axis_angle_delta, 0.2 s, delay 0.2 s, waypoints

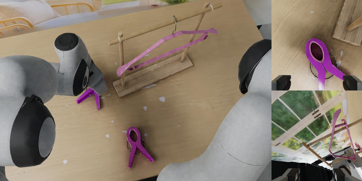R 373 -552 277, 67 71 23, -19 47 -86, 44. L 522 -7 86, 4 -8 -100, -87 -49 0, 72. Camera -4 -43 1070, 40 -11 -91, -27 -96 0

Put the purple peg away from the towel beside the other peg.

right position: 0.0 0.0 0.0; rotation: -0.56 -0.28 -0.78 0.3; gripper: 4.5
left position: 1.0 -2.0 -2.2; rotation: 0.12 0.49 0.86 0.6; gripper: 7.8
